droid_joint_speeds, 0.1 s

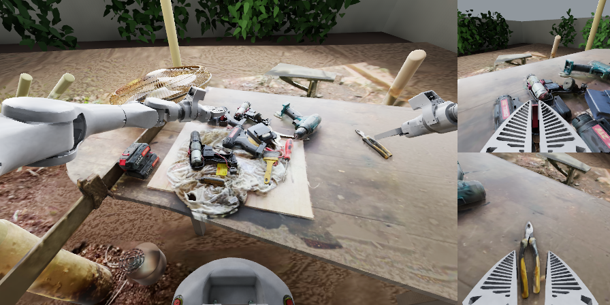R joints 67 -69 -152 -60 86 -20 28, 632 -622 74, 58 2 -82, 21 -97 12, 57. L joints -24 34 107 -53 -85 -6 -23, 803 52 77, 64 -65 -41, -71 -70 0, 11. Base. Head 0 45. Camera 47 24 559, 71 0 -71, 0 -100 0

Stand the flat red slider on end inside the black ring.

[0.00, 0.00, 0.00, 0.00, 0.00, 0.00, 0.00, 0.51, 0.13, -0.12, 0.00, 0.23, 0.00, -0.09, -0.08, 0.94, 0.000, 0.000, 0.00, 0.00, 0.00]
